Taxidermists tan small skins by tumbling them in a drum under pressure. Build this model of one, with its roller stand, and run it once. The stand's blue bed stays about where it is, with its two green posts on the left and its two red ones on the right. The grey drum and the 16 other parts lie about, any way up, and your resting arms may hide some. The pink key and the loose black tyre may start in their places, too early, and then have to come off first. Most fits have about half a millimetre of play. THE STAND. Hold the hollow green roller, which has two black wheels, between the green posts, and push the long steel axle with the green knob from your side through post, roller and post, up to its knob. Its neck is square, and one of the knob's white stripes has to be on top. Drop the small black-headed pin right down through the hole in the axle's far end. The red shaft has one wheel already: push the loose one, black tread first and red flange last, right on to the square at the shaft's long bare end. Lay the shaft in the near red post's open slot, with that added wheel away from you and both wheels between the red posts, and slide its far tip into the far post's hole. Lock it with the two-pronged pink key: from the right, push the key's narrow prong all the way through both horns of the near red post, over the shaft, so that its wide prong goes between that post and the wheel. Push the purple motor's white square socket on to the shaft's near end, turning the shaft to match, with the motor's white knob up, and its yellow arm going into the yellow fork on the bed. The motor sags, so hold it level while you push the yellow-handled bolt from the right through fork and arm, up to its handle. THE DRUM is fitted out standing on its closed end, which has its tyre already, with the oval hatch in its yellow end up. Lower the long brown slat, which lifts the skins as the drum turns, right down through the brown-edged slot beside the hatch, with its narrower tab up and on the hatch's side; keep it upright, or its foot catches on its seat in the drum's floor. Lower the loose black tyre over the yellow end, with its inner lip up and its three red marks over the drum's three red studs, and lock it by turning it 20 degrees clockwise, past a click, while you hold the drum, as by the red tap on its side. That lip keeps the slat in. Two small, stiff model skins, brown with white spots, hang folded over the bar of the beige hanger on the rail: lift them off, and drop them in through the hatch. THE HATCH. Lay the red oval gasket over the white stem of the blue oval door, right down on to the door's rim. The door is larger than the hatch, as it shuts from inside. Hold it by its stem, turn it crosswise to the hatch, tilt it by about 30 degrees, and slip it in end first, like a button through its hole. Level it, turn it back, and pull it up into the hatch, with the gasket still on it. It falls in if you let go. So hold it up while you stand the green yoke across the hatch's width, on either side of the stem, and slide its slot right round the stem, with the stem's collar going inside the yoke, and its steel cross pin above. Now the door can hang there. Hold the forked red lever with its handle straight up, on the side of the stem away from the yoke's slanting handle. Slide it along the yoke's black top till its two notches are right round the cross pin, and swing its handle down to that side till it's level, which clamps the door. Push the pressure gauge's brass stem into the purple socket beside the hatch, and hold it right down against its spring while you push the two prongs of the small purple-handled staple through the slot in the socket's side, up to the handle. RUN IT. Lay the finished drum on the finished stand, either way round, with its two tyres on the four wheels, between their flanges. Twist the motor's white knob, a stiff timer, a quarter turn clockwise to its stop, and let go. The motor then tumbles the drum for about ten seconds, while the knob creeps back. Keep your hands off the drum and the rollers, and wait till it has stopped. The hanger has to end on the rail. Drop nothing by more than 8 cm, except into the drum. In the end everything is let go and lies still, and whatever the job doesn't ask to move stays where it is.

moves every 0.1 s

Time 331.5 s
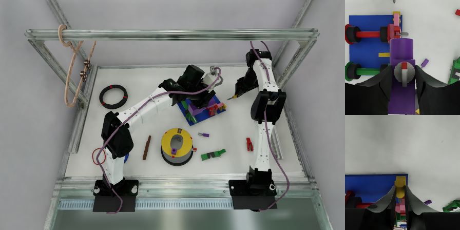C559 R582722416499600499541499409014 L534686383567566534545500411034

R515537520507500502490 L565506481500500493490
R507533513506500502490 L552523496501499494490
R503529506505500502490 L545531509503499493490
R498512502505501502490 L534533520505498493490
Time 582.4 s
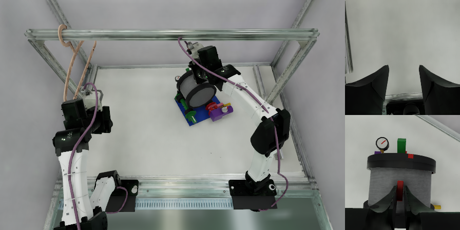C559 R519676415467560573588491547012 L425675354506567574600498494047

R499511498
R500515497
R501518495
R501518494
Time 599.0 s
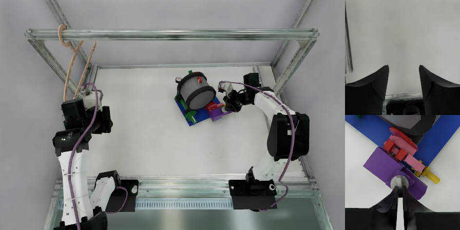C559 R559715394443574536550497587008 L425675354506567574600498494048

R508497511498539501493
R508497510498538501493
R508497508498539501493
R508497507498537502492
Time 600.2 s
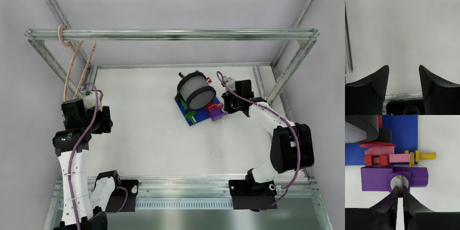C559 R559715394474576560592501539009 L425675354506567574600498494048

R501499499499509501492
R501499499500507501492
R500499499500505501492
R500499498500505500492
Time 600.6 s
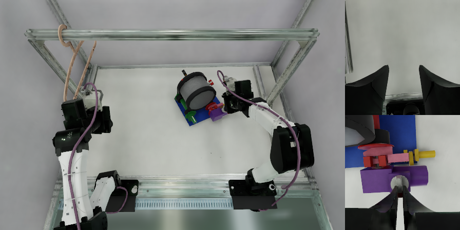C559 R560715394476576560594502535009 L425675354506567574600498494048

R500499499500504500492
hold
hold
hold
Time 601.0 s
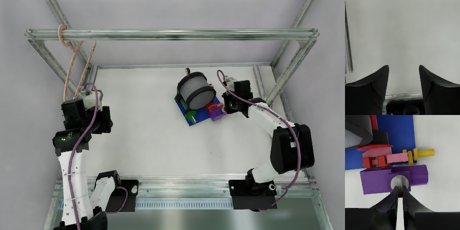C559 R560715394478576561595502531008 L425675354506567574600498494048

hold
hold
hold
hold
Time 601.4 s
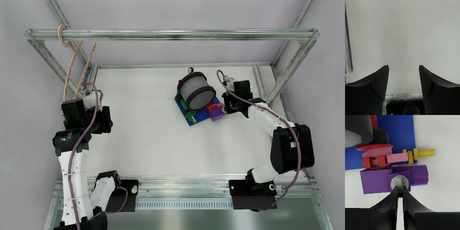C559 R560715394478576561595502531008 L425675354506567574600498494048

hold
hold
hold
hold
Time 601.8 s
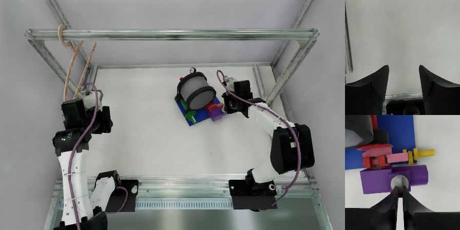C559 R560715394478576561595502532008 L425675354506567574600498494048

hold
hold
R500499499500495500519
R500499499500490500519
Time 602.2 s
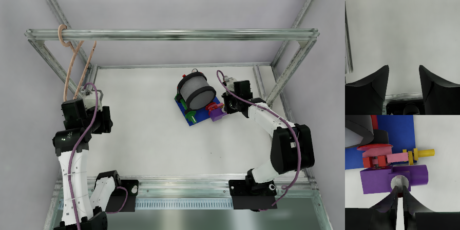C559 R559716393478577560595502532016 L425675354506567574600498494048

R500497499500490500517
R499492505503491500500
R501487503502495499500
R504483500501497499500
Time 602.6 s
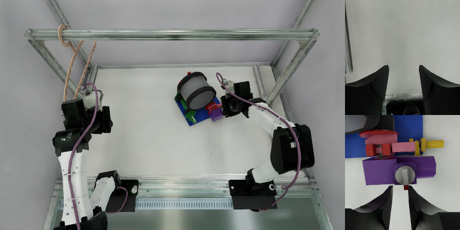C559 R559718389475580554593504536026 L425675354506567574600498494048

R506469497
R507457494503499499500
R512444492507502500500
R516439489510504500500
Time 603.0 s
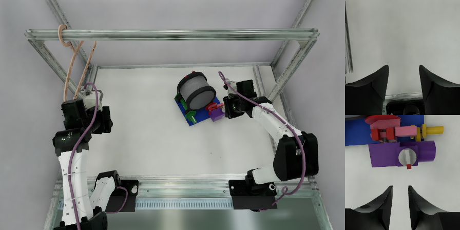C559 R561710383476582552593505535026 L425675354506567574600498494048

R522443479511508499500
R526448472511510499500
R527452469510511499500
R529457466508511499500
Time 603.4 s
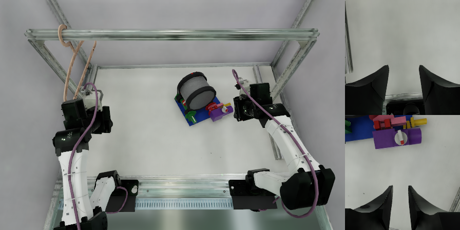C559 R567694372480576561596503527026 L425675354506567574600498494048

R528463466506510499500
R526464467505509499500
R522462473506508499500
R520458478508507499500
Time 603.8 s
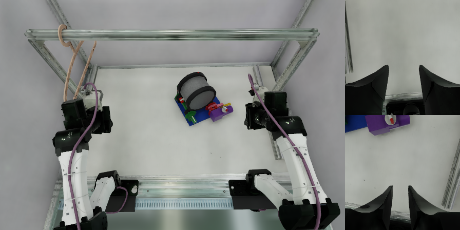C559 R574686359486575564598503518026 L425675354506567574600498494048

R516457489511506499500
R514460496513505499500
R510469504511503498500
R507476509509501498500
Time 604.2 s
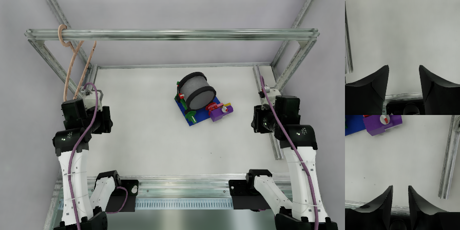C559 R578679353490571569599502512026 L425675354506567574600498494048

R505481512507500498500
R504482514507500498500
R504482515508500498500
R504481516508500498500
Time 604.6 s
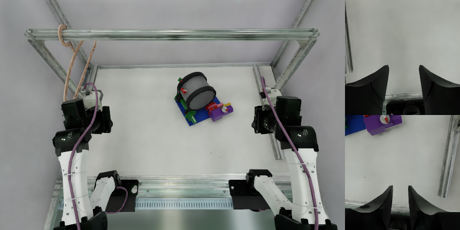C559 R578678353490571570599502512026 L425675354506567574600498494048

R504483515508499498500
R503487514506499498500
R502492510505499498500
R500495506503499499500
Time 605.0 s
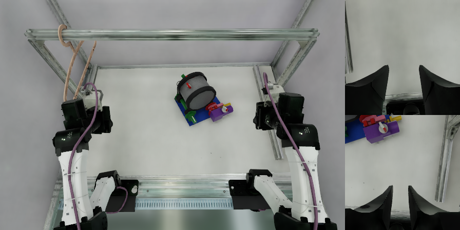C559 R579674356492567573599501511026 L425675354506567574600498494048

R500498503
R499499500
hold
hold
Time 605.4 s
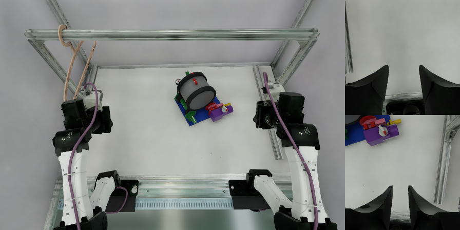C559 R579674357492566574599500511026 L425675354506567574600498494048

hold
hold
hold
hold
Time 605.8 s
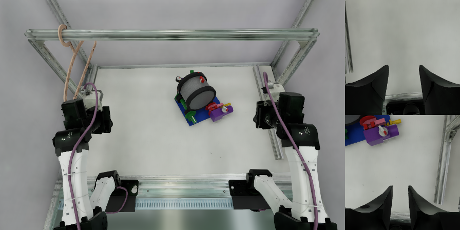C559 R579674357492566574599500511026 L425675354506567574600498494048

R500502499
R500502499
R500502499
hold
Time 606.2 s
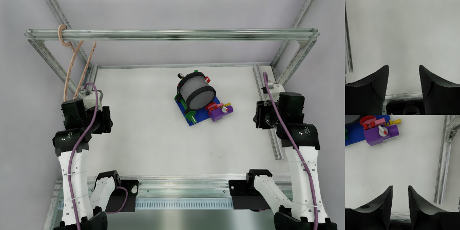C559 R579674357492566574599500511026 L425675354506567574600498494048

hold
hold
hold
hold
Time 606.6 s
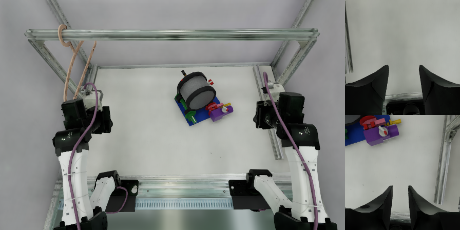C559 R579674357492566574599500511026 L425675354506567574600498494048

hold
hold
hold
hold
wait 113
done
